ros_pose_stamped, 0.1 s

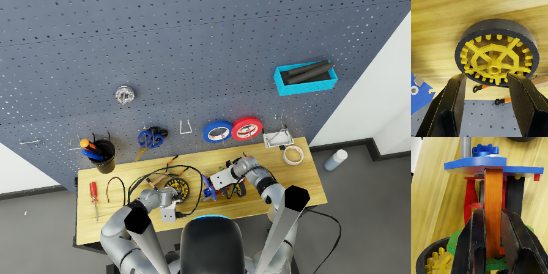R 309 -63 107, -6 44 -89, 90 40 14, 13. L 288 105 68, 33 -19 -93, 13 98 -15, 37. Camera 6 17 1128, 43 -3 -90, -4 -100 1
right_pose: {position: {x: 0.3088, y: -0.0632, z: 0.1071}, orientation: {x: -0.516, y: -0.825, z: -0.177, w: 0.146}}
right_gripper: {position: 0.0129}
left_pose: {position: {x: 0.2878, y: 0.1048, z: 0.0681}, orientation: {x: 0.054, y: 0.980, z: -0.086, w: 0.171}}
left_gripper: {position: 0.0373}

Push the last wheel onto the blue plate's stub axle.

right_pose: {position: {x: 0.3083, y: -0.0632, z: 0.1071}, orientation: {x: -0.516, y: -0.825, z: -0.177, w: 0.147}}
right_gripper: {position: 0.0000}
left_pose: {position: {x: 0.2960, y: 0.1077, z: 0.0685}, orientation: {x: 0.051, y: 0.983, z: -0.028, w: 0.173}}
left_gripper: {position: 0.0363}
